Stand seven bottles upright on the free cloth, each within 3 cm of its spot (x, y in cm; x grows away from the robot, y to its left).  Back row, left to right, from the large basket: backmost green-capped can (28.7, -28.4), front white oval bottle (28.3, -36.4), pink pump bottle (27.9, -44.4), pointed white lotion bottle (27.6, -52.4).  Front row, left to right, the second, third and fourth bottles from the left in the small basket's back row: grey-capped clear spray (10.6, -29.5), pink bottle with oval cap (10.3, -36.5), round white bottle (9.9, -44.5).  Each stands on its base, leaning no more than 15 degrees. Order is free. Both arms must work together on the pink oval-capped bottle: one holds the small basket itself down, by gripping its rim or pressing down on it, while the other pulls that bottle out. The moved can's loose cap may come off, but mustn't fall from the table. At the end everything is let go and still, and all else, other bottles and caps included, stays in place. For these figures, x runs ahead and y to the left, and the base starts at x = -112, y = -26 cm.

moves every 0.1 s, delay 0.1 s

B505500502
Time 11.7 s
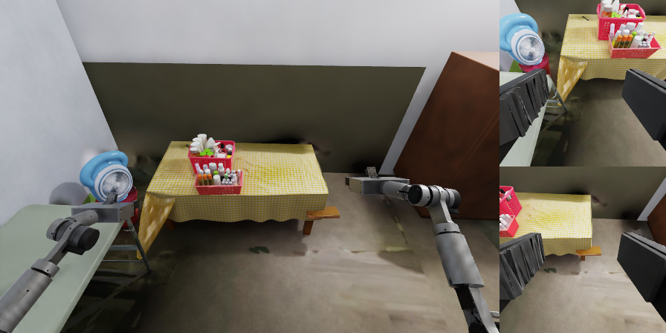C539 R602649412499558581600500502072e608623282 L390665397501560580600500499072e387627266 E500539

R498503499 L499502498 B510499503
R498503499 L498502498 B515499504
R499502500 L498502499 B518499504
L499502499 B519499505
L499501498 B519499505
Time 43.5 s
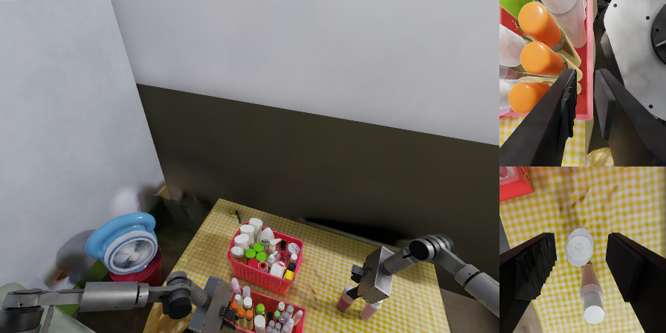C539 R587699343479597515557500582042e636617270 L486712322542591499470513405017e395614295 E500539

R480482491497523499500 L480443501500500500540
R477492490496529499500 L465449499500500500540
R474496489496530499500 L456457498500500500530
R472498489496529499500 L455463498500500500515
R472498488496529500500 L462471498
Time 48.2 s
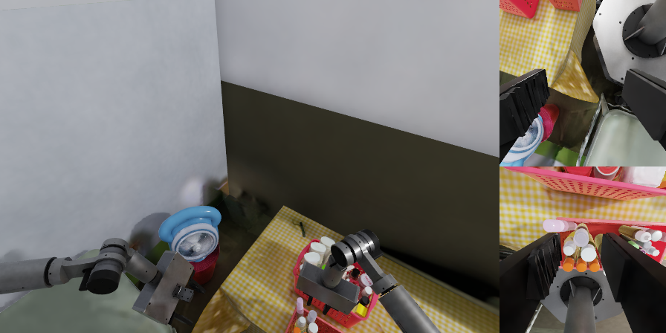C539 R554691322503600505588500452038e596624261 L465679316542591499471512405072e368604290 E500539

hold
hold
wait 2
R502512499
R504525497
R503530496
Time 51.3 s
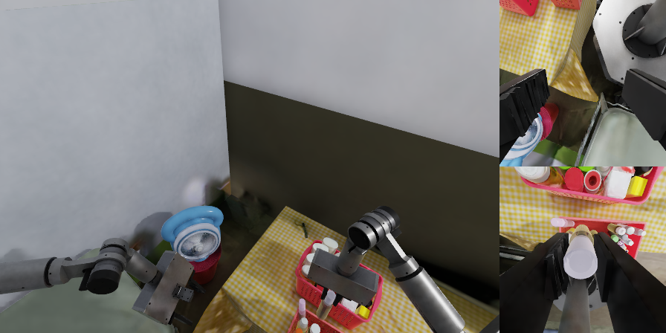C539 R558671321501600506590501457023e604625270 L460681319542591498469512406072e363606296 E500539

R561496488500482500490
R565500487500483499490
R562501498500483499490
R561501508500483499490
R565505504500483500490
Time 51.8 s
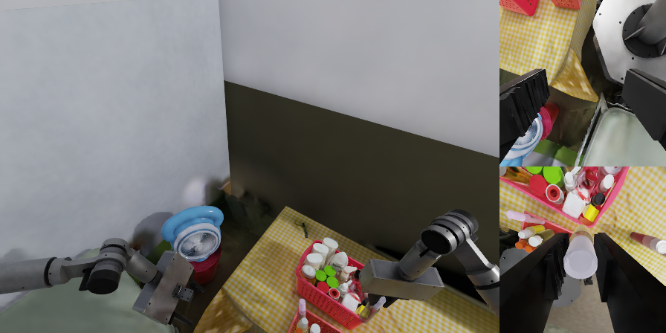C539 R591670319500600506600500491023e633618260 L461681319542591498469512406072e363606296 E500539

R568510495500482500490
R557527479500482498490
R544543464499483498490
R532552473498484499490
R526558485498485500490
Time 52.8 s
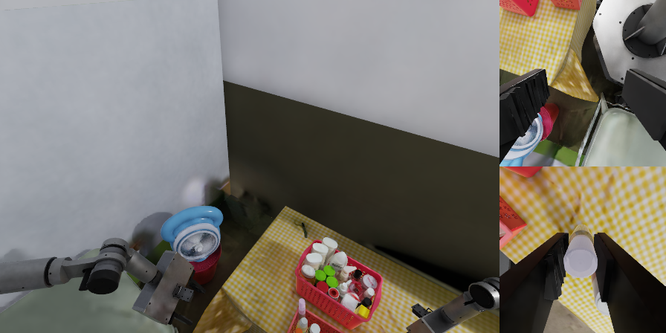C539 R623711309499600506594499535023e648608243 L460681319542591498469512406072e363606296 E500539

R499510501
R499504500
hold
hold
hold
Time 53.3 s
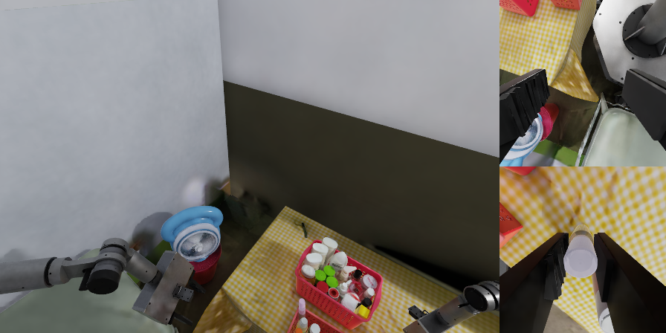C539 R623714309499600505594499535023e646609244 L460681319542591498469512406072e363606296 E500539

R500500500500500500517
R500500500500500500517
R500500500500500500508
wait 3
R500485500
R500470501
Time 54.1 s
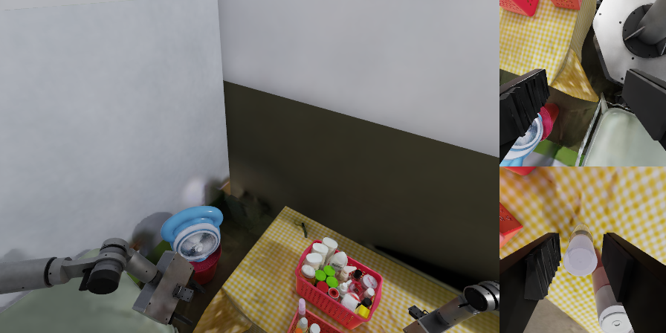C539 R621711308498600505594500535040e647609245 L460681319542591498469512406072e363606296 E500539

R494460510501498501500
R491453517501495500500
R482469532501489500500
R474484548501484501500
R470490552502483501500
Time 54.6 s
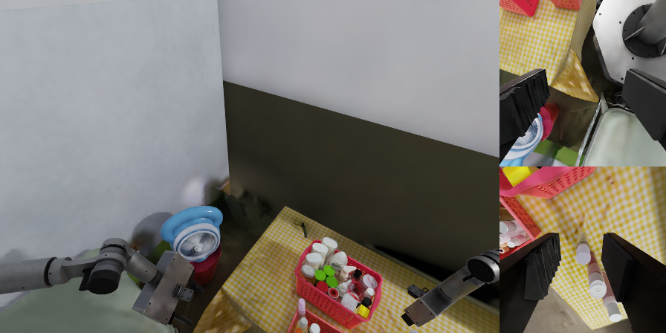C539 R615694321497600505587500549040e649608255 L460681319542591498469512406072e363606296 E500539

R469491551502483501500
R469491552501483501500
R470492552501483501500
R468491553502483502500
R468491552502484501500
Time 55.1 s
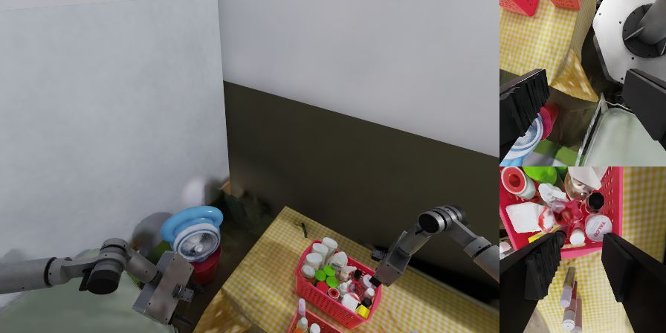C539 R600690348493600506566500575040e639611281 L460681319542591498469512406072e363606296 E500539

R470491549501485501500
R470491547501485501500
R477493536501488501500
R483494526501492501500
R492497513501496500500
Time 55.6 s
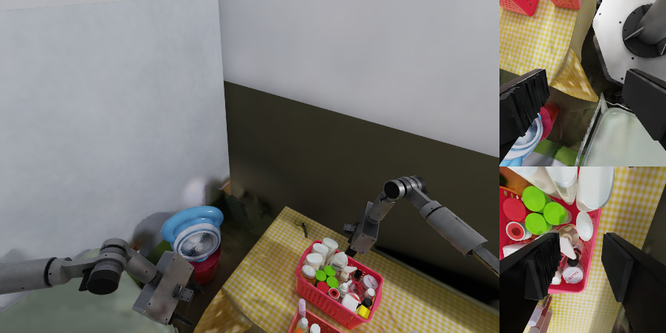C539 R587687368491599505547500588040e627609300 L460681319542591498469512406072e363606296 E500539

R498498504
R500500500
hold
R502512498
R504524496
R504529495
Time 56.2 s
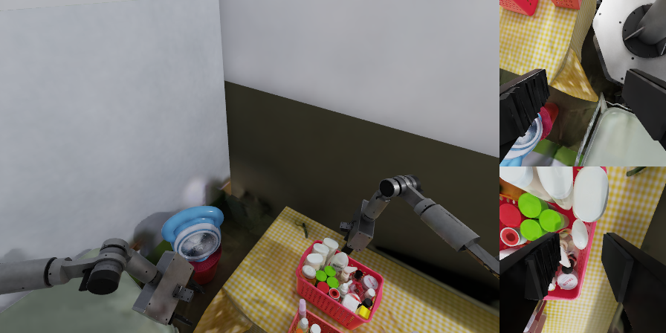C539 R587691369490599506546499589040e624609301 L460681319542591498469512406072e363606296 E500539

R502530497
R500523498
R499517499
R500514499
R500513499
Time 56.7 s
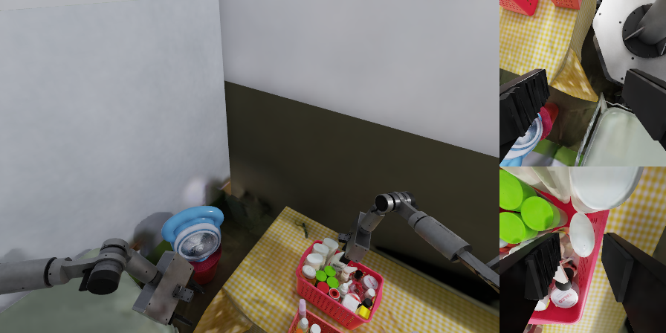C539 R587703368490599506546499589040e621611300 L460681319542591498469512406072e363606296 E500539

R500508500499500500470
R500502500499500500470
R500499501500500500486
R500500500501500500487
R500500500500500500487
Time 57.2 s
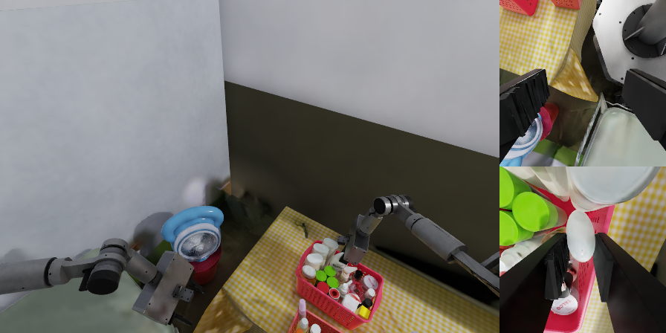C539 R587705368491599505546499589023e619611301 L460681319542591498469512406072e363606296 E500539

R500500500500500500487
hold
hold
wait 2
R500490501
R501481502
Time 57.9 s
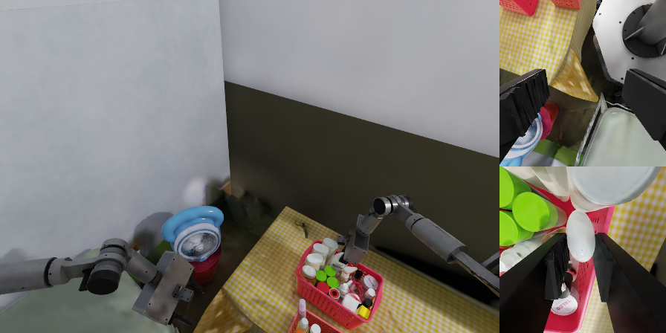C539 R587704368491599505545500589023e621611301 L460681319542591498469512406072e363606296 E500539

R501469502
R501461501
R501452501
R501443502
R501439502
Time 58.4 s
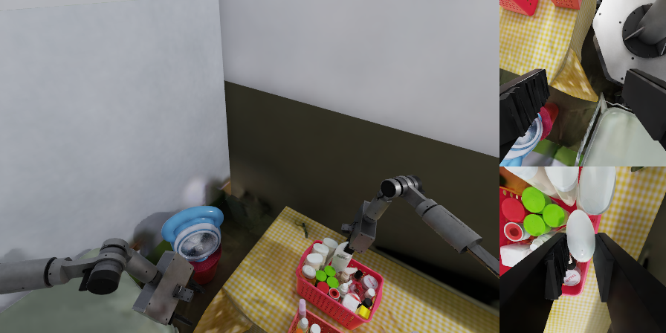C539 R587681368491599505545500589023e627607301 L460681319542591498469512406072e363606296 E500539

R501440501
R517451494501502500490
R532461485500503500490
R546480476500504500490
R553495472501505500490
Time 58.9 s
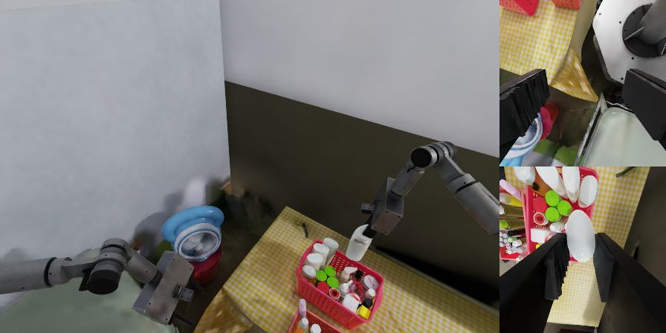C539 R598657363489599506548499588023e640601298 L460681319542591498469512406072e363606296 E500539

R557502469500506499490
R556501469499506500490e535492457
R556502469499505500490e532490455
R555504469500505499490
R554509469500504499490
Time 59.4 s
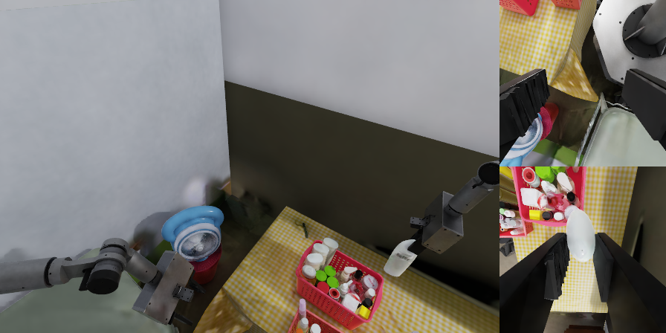C539 R627658346491599507557500582023e658596277 L460681319542591498469512406072e363606296 E500539

R553514468499503500490
R551520469499503500490
R550524471
R549526471499502499490
R549527470499503499490
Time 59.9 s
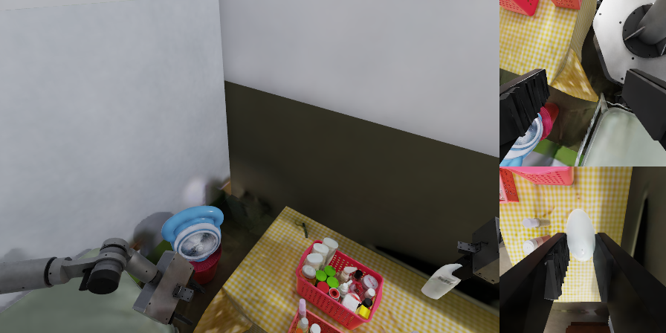C539 R655669332492599508560499580023e666589257 L461681319542591498469512406072e363606296 E500539

R549527470
R548526471499502500490
R548526472
R547526472500502500490
R546528472500503500490
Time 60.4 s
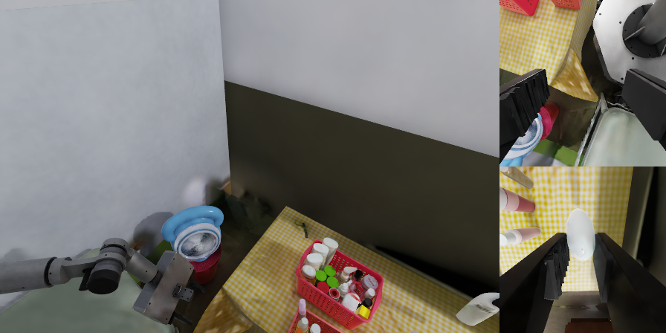C539 R681683317492599507562499579023e666588249 L461681319542591498469512406072e363606296 E500539

R546530473
R530536482
R515542492
R504533498
R499522500
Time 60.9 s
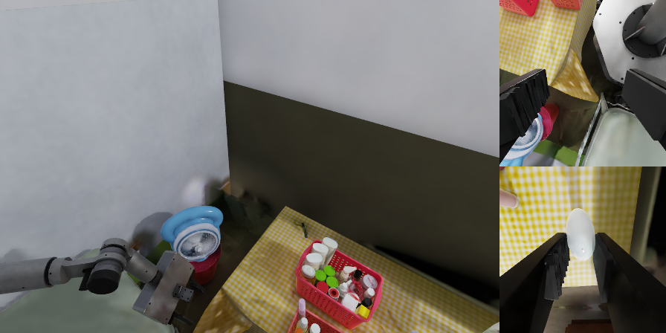C539 R695702308492599507563500577023e663593253 L460681319542591498469512406072e363606296 E500539

R499514502
R499509502
R500504501
hold
hold
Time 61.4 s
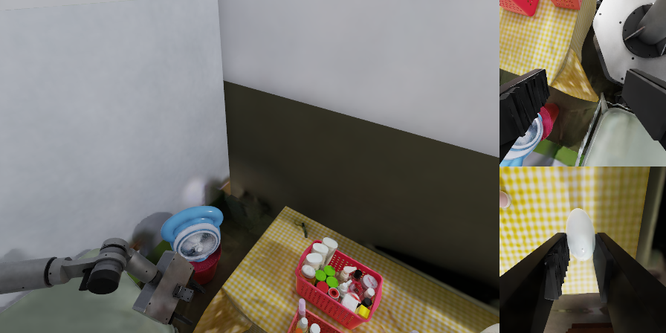C539 R695706309492599507563500577023e661596256 L461681319542591498469512406072e363606296 E500539

hold
R500500500500501500514
R500500500500501500512
hold
hold
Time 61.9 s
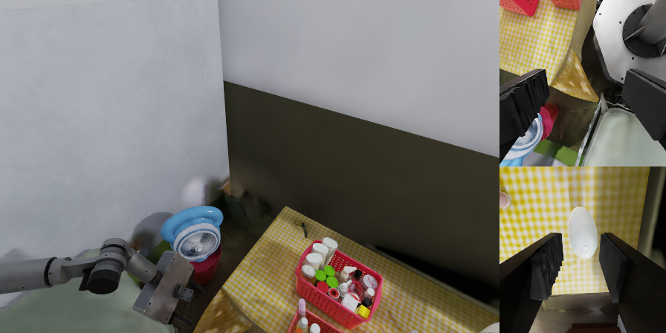C539 R695706309492599507564499577035e662595255 L461681319542591498469512406072e363606296 E500539

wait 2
R500483500
R500466500
R487461505500498500500
R473459511
R459478516499497499500
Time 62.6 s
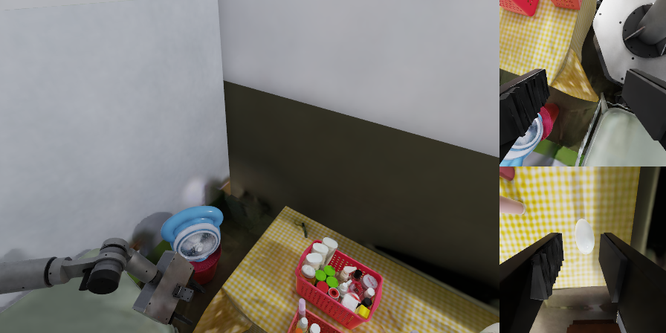C539 R689691312491599507563500577035e664591250 L461681320542591498469512406072e363606296 E500539

R448496522499495499500
R444503525500495499500
R441502527500495499500
R442502526500496500500
R441502527500495500500
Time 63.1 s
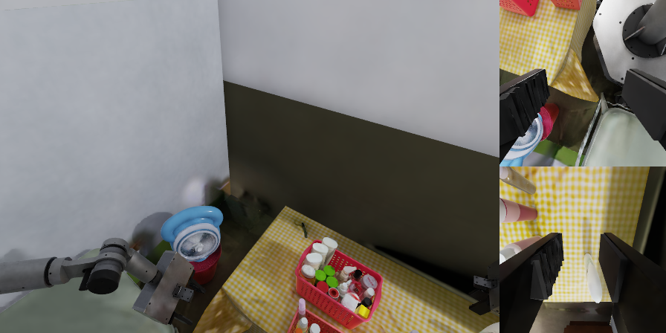C539 R660690325493600506557499582035e661595253 L460681319542591498469512406072e363606296 E500539

R441502527500495500500
R442502528501496500500
R442501527500496499500e474524528
R442501526500495499500e470524530
R441501528501496500500
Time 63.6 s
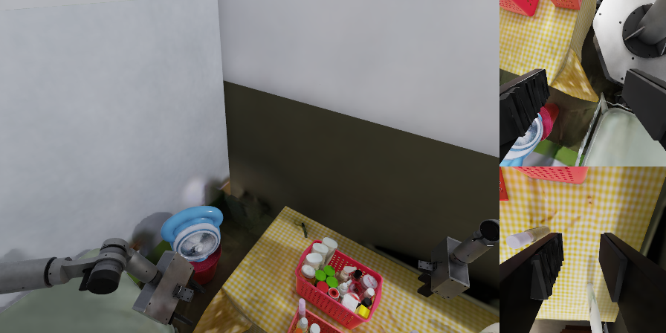C539 R629691338495600504551499586035e650606267 L460681319542591498469512406072e363606296 E500539

R442502527500496500500
R441503526500495500500
R442501527500496500500
R443500525500496500500
R444500525500496500500
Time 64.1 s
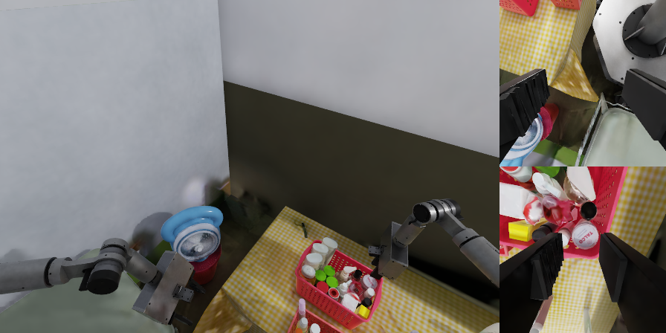C539 R598692352495600503544499590035e632614284 L460681319542591498469512406072e363606296 E500539

R459500519500497500500
R469500514
R484500507
R495499502
hold
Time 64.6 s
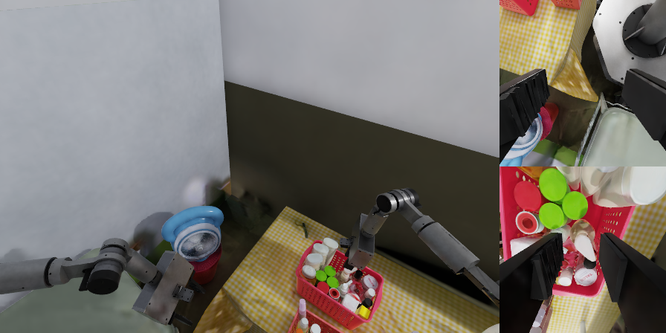C539 R585693357494600503541500591035e621615292 L460681319542591498469512406072e363606296 E500539

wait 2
R501513500
R503526499
R503532497
R500533498
R499527498
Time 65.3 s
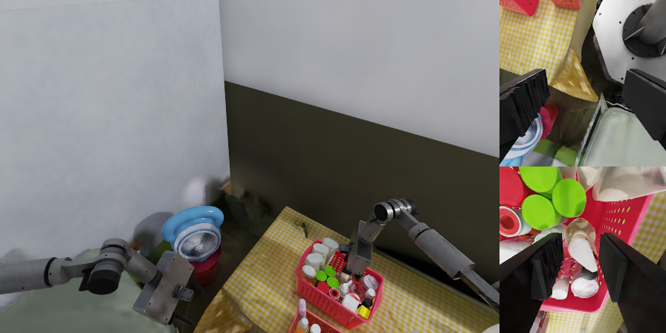C539 R586706357495600503542500591035e619616292 L460681319542591498469512406072e363606296 E500539

R500519499
R500516500
R500515500
R500508500500499500480
R499501499500499500480
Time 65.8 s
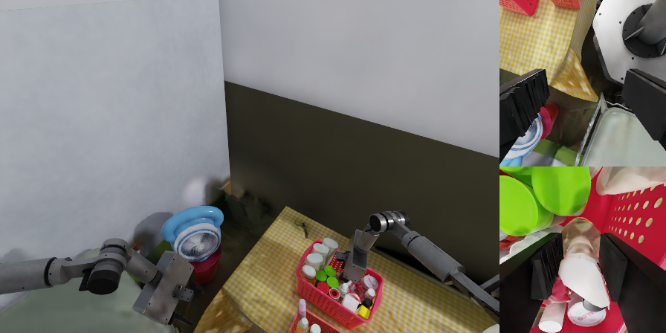C539 R586714357495600503542500591029e616617292 L460681319542591498469512406072e363606296 E500539

R499500500500500500487
R500500500500500500487
R500500500500500500487
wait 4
R501490500
R501480500
R499469500
